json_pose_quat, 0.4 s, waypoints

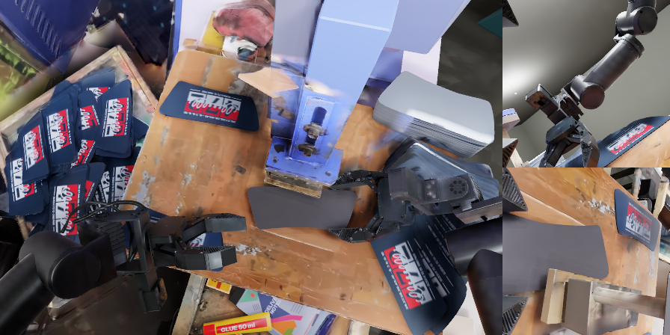R 388 -87 25, -14 78 -61, 98 18 0, 86. L 275 51 169, 23 -96 16, 59 1 -81, 103. Camera 171 25 841, 31 7 -95, 23 -97 0
{"right": {"position": [0.388, -0.087, 0.025], "rotation": [0.337, -0.575, -0.690, -0.282], "gripper": 0.086}, "left": {"position": [0.275, 0.051, 0.169], "rotation": [0.315, 0.122, 0.635, -0.695], "gripper": 0.103}}

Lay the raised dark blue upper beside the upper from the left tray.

{"right": {"position": [0.279, -0.121, 0.100], "rotation": [0.475, -0.651, -0.533, -0.256], "gripper": 0.082}}
